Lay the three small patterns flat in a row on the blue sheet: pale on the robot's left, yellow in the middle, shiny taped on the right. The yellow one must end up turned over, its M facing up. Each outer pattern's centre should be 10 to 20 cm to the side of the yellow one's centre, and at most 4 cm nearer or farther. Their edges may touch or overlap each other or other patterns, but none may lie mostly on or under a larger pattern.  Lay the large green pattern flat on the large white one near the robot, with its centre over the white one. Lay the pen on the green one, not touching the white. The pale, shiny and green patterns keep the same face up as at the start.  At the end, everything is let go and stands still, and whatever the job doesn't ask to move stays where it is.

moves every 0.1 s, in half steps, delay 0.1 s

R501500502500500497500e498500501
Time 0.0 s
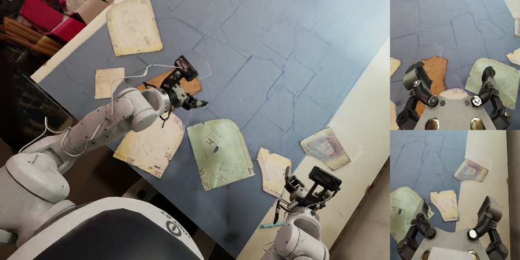C577 R587681255544557570585500447121e520676152 L500677330565558549562498421121e389662268

R502504509498498491500e495502504
R499510518496494485500e492502506
R496514528496490478500e486504508
R490514536495484474500e481504512
R475520547494480469500e477504513
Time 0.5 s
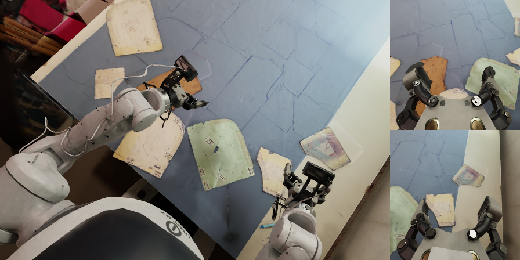C577 R588681260548552571586486451121e518677153 L500677330565558549562498421121e389662268

R461522558492474466500e475504514
R440530566490468467500e474504515
R424530571492462466500e472504516
R403536574490458467500e469502516
R386544572488454471500e471502517
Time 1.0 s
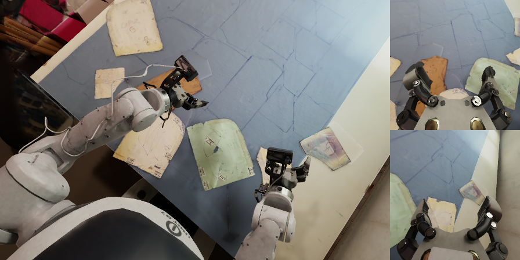C577 R575687275542542580586454478121e512678157 L500677330565558549562498421121e389662268

R373546567488450474500e471500517
R369550555487452477500e472500516
R367550547487454483500e474500515
R371550536487456487500e475498514
R385542525489462489500e479498511
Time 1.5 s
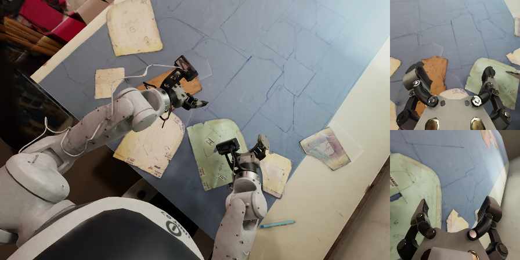C577 R543698290515544588574436520121e506678161 L500677330565558549562498421121e389662268

R403538514490468493500e482498509
R426528509492476496500e488498507
R458518504495486496500e492500503
R481508502e496500501
R494502499
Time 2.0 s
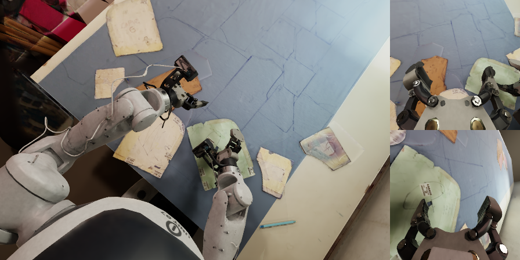C577 R525705293499550587563433539121e502678163 L500677330565558549562498421121e389662268

hold
hold
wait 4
R501504502500500500460
R503510500500500500460
R506514501500500500460
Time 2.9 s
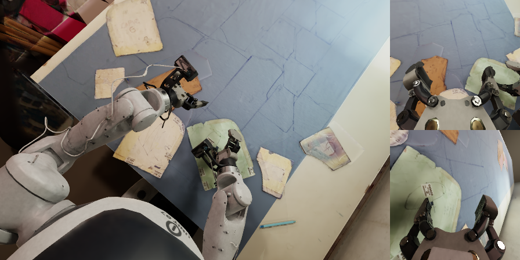C577 R525706293498550587563434540099e502678163 L500677330565558549562498421121e389662268

R508514501500502500460
R510514500500502500460
R510512500500500500460
R512512499500500500460
R513512500502502499468
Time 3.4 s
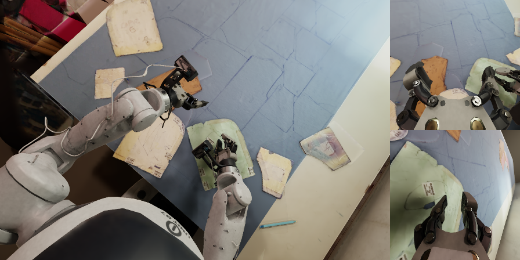C577 R525709293498550586564434540025e503678163 L500677330565558549562498421121e389662268

R511514501500502500484e518502497
R510514500e519502498
R508514501
R506512501
R504512502
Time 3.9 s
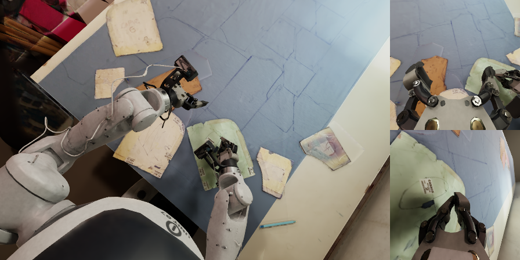C577 R527712293498550586564434540000e506678162 L500677330565558549562498421121e389662268

R506512501
R506512501
R506512501
R504514502
R503512500
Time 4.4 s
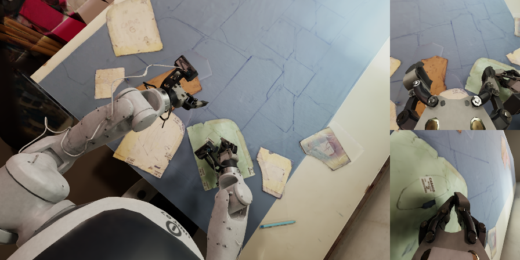C577 R527715293498550587564434540000e507678162 L500677330565558549562498421121e389662268

R503512500
R503512500
R503512500
R504512502
R504514502
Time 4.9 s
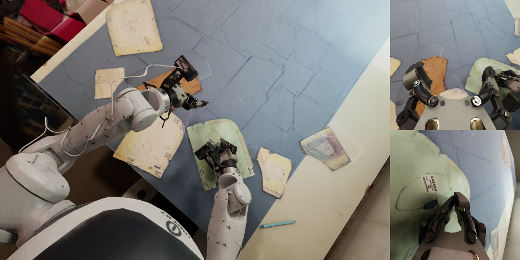C577 R527718293498550587564434539000e507678162 L500677330565558549562498421121e389662268

R503516498
R500500500500500500500
hold
hold
hold
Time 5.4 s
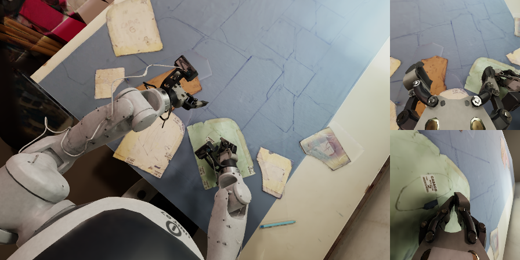C577 R527718294498549587564434539000e507678162 L500677330565558549562498421121e389662268

hold
R501508484 L476510511505502504491
R500514470497500500500 L450520523510504507491
R498512451 L436528529511504511484
R500512437 L436530529513504513489
R499512430 L436530529513502513484
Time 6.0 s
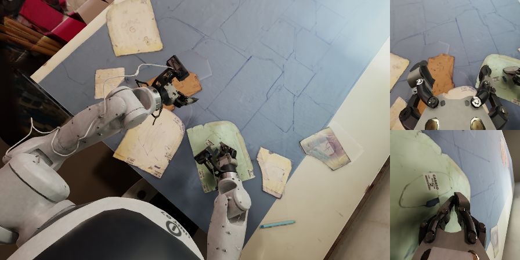C577 R527718288498549587564433539000e507677157 L491680334564557552559506420106e381658267

R499512430 L433532528511502511490
R499512430 L435530527511504511485
R499512430 L433530528511504511489
R499512430 L435530530511504511484
R499512430 L435530530513502513489
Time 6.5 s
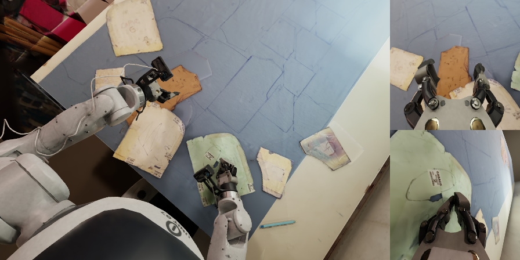C577 R526718272498548587564433539000e505674142 L476687341561557556555521419083e371650263

R499512430 L433530528513504513485
R498512428 L435530527511504511490
R498512428 L433530528511502511485
R498510428 L435530527511504511489
R498510428 L435530527511504511484
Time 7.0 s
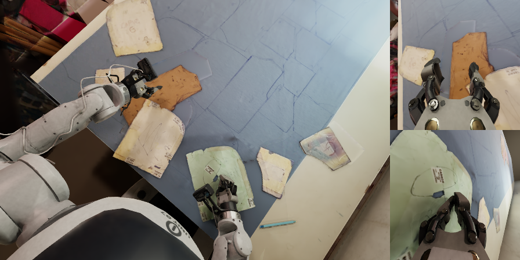C577 R525718256498548587564433538000e504667128 L460693348557555560549535420060e364644261

R499512430 L435530530511504511489
R498512431 L436530529511504511485
R497510430 L433528528511502511489
R498510428 L435528527511504511484
R498512428 L435528527511504511489
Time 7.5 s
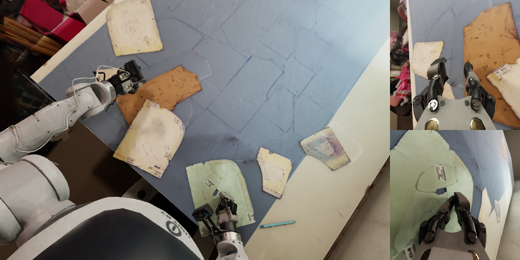C577 R524718241498548587564433538000e504657115 L445700355555553564543548423037e360639259

R498512428 L435530527511504511485
R497512430 L436530529511504511489
R498510454 L461518518506500508494
R499510478 L464514515505500506490
R501510492 L462514516508502507491
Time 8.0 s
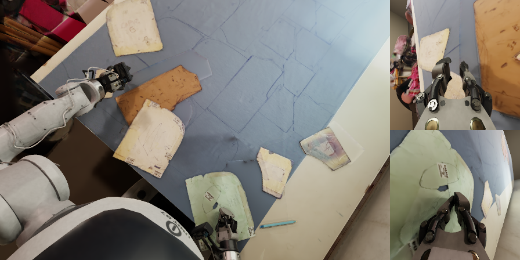C577 R524718228498549587564433538000e504647107 L432705361553552567536558427018e359636260

R502510493 L459518519506502508494
R502510493 L477512510
R502510493 L482508509504502505490
R502510493 L482508509505502504490
R502510493 L480508510
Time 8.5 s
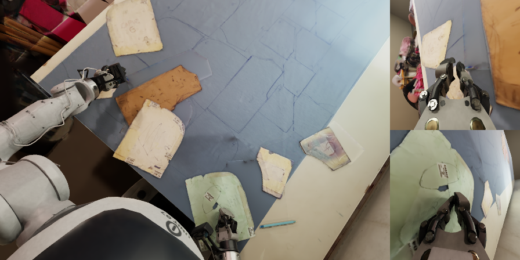C577 R524718228498549587564433539000e504647107 L425708364552551569532563429002e359635261

R502510493 L485506507502500503500
R502510493 L488504507
R502510493 L488504507504502502500
R502510493 L488506507
R502510493 L488506507502500503500
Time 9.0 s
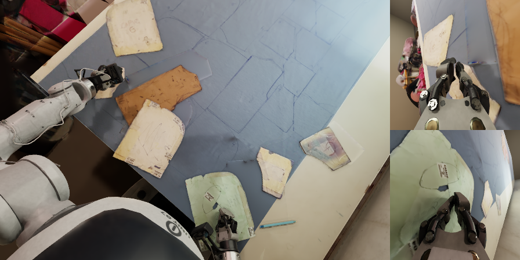C577 R524718228498549587564433539000e504647107 L421710366551550570530565430000e359635261

R502510493 L494502505
R502510493
R502510493
R502510493
R502510493
R502510493
R502510493
R502510493
R502510493
R502480493
R502452493
R500446493503510510514
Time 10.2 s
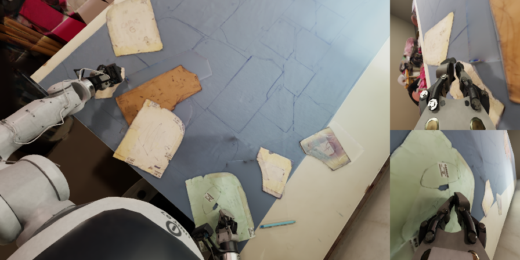C577 R524716227498551586564435540000e503645106 L420710367551550570529566431000e359635262

R497460487506518521507
R496480478505522529507
R497488480506522531500
R497494480506522531508
R499496478505522529506
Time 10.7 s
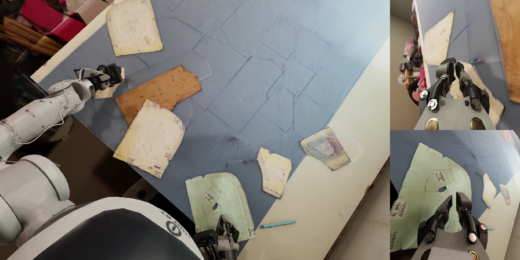C577 R522709223501547588583450526010e496638103 L420710367551550570529566431000e359635262

R497496477503522530509
R497496477504522532506
R499494478506522531509
R499496478505522529506
R497496477503524530508
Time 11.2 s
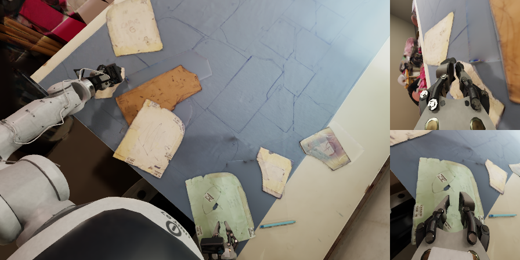C577 R521708217505544589597475507023e488633104 L420710367551550570529566431000e359635262

R497496477503524530506
R500496477505522529509
R500496477505522529506
R499496476505524529508
R497498477503524530506
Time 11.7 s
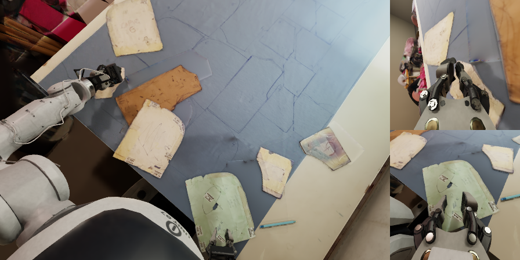C577 R520707211510543590599504487035e480627105 L420710367551550570529566431000e359635262

R497498477504522532508
R497498477506522531506
R498500474505522529507
R496502475505522529500
R495502476506522531505e469482516
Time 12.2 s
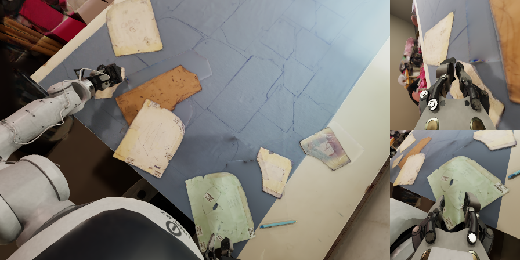C577 R518706206515542589589533469046e474622107 L420710367551550570529566431000e359635262

R492502476507522530500e471484517
R493504475507522530500
R491506474509522531500
R491508474509522528500
R488508474510520530500
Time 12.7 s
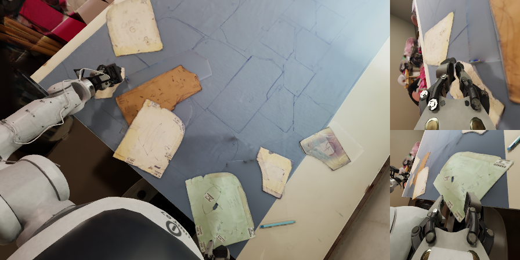C577 R515707200521540589569559457050e470618109 L420710367551550570529566431000e359635262

R485506477510520530500
R485508477510520530500e494490502
R483508478512520531500
R486508478510522530500
R485508477509520531500
